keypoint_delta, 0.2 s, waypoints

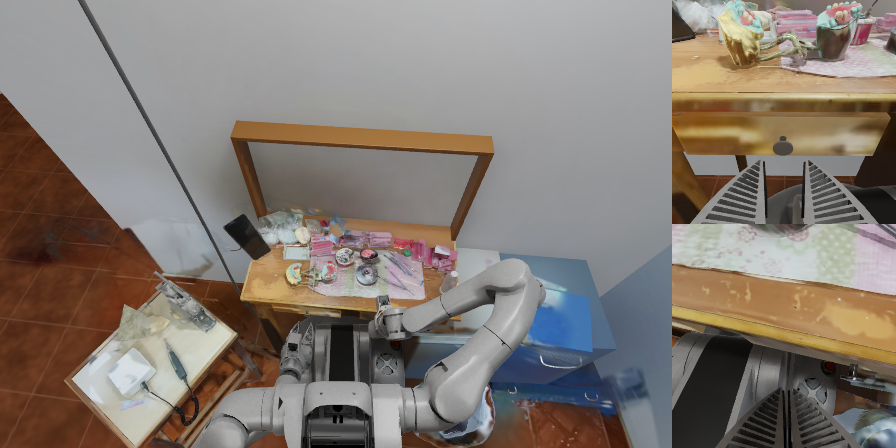R 117 1355 464, -8 96 28, 99 5 13, 3. L -148 1373 477, 10 54 84, 99 0 -11, 35. Camera 1334, -2 83 56, 100 2 0

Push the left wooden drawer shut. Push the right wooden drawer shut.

R500500497495501497504502499 L500499500503500500494500500
